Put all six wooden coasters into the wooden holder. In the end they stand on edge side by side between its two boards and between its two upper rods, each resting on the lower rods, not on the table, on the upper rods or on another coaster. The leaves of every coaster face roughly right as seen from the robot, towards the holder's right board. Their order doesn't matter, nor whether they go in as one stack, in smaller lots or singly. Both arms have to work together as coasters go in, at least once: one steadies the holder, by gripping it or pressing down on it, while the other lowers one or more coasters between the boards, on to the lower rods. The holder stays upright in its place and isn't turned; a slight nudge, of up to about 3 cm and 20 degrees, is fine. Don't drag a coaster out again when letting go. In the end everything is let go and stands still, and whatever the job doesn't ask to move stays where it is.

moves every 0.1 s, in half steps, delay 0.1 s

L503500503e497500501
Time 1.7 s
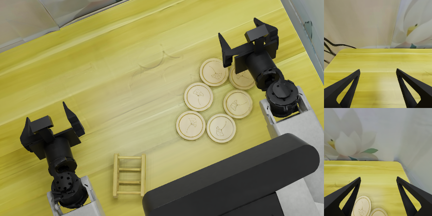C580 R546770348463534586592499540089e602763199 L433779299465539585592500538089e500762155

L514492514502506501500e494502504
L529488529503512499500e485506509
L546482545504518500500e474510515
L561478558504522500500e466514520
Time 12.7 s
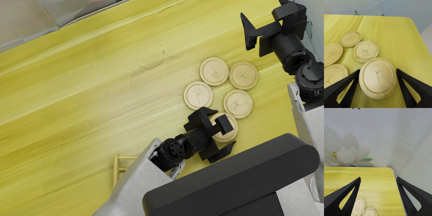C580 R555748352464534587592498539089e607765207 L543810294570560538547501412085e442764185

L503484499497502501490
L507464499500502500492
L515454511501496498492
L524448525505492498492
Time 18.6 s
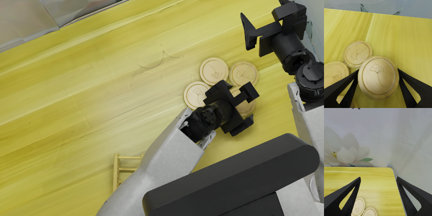C580 R555748352464534587592498539089e607765207 L554810310558572538554501416085e458770202

L502482501501500498490
L503464503501500498492
L505456509501506498492
L508450518503514497492
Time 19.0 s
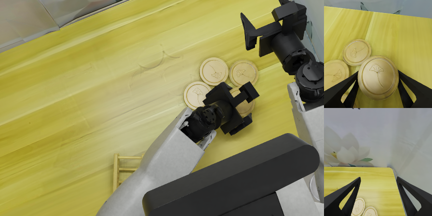C580 R555748352464534587592498539089e607765207 L554809309558573535553499415079e457769205

L502460536505526498490
L500472548507532499490
L495482550508528501490
L494484545508520501490
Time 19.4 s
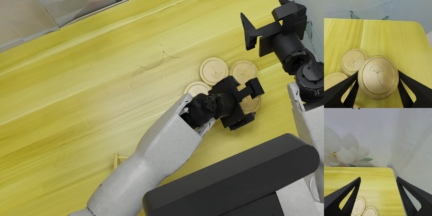C580 R555748352464534587592498539089e607765207 L555806313564573523536498407079e452767215

L502484527507512499490
L506490511503508497490
L507492505
L508488506
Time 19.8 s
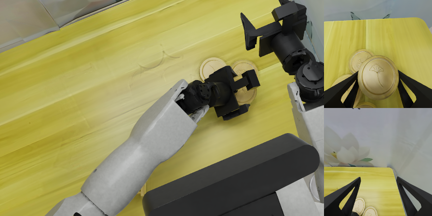C580 R555748352464534587592498539089e607765207 L554806316565573520531499405079e450765221

L507484509
L507482509
L506486507
L505490504
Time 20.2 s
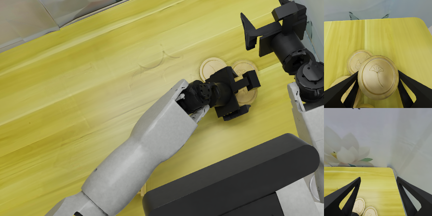C580 R555748352464534587592498539089e607765207 L555806316566573520530499405079e450765221

L502496501
hold
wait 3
L501504518501502503490
L502508538501506503490
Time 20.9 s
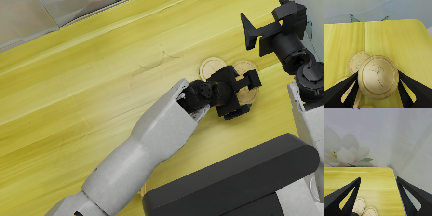C580 R555748352464534587592498539089e607765207 L555805316566572520530500405079e450765223

L506508559500508500490
L508506570500510500490
L509506556502508501490
L510504539502506501490
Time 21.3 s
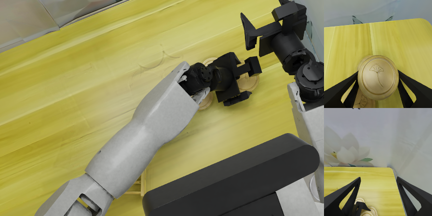C580 R555748352464534587592498539089e607765207 L556807326567572517525500403079e453763231

L506506518
L505512504
L500510500
L500506500
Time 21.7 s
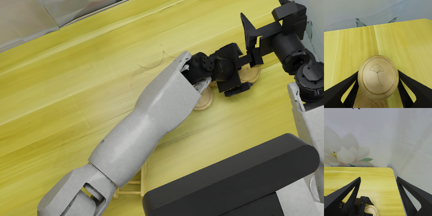C580 R555748352464534587592498539089e607765207 L557807330567572516523501403079e455762236

L501504498
L501504498
L501504498
L501504498
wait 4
L498504499500500500514
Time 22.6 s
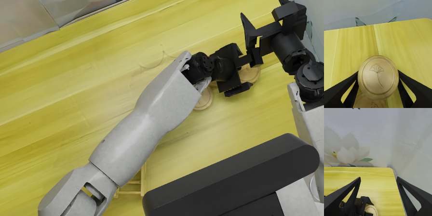C580 R555748352464534587592498539089e607765207 L558807330567572516523500403079e455762236

L497508501500500500512
L494516500496500514510
L490524498492500529500
L496518500492500536500
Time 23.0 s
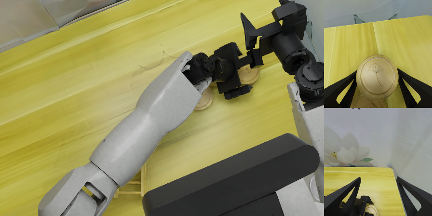C580 R555748352464534587592498539089e607765207 L557810329564576514522500402089e455761237

L497508507494500534500
L497506507498500521500
L495504507499500508500
L493506501
